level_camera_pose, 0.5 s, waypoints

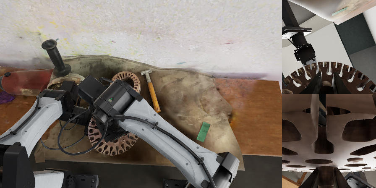R -72 599 131, -11 99 -6, 85 13 52, 17. L -94 662 167, 93 34 -16, 30 -41 86, 14. Camera 822, 0 92 39, 100 0 0
R482650283489599494585513552017 L477666292593534484530459586014

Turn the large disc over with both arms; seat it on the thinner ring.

R470645294458587526568510573000 L460651304580556522526434571000
